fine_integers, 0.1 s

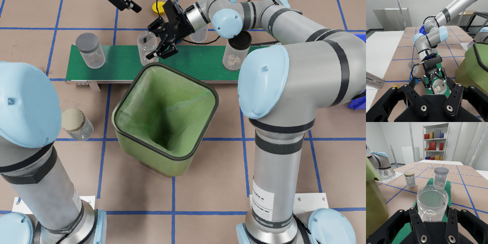R 586 89 142, -30 84 -45, 94 33 0, 65. L 638 86 305, -7 -70 -71, -100 8 1, 87. Camera 0 -5 926, 38 -3 -93, -2 -100 3
58559,8940,14197,-12311,-17389,-7530,6473,63824,8609,30499,16840,-18143,6785,8749

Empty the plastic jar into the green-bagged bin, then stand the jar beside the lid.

58554,8935,14203,-12306,-17379,-7529,2483,53592,8796,34241,15987,-18318,6767,8738
